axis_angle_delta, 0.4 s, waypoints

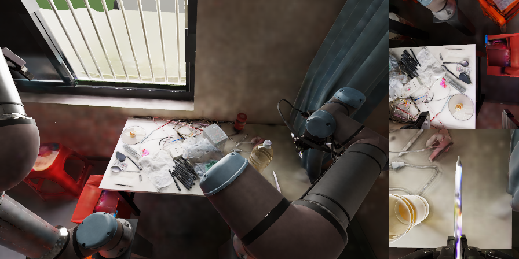R 338 -509 303, 1 0 -100, -1 -100 0, 9. L 383 580 568, 5 -34 -94, 1 94 -34, 88. Camera -103 -30 938, 64 0 -77, 4 -100 3

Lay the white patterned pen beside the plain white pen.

right position: -3.8 -0.2 -21.1; gripper: 0.0
left position: 0.0 0.0 0.0; gripper: 8.8
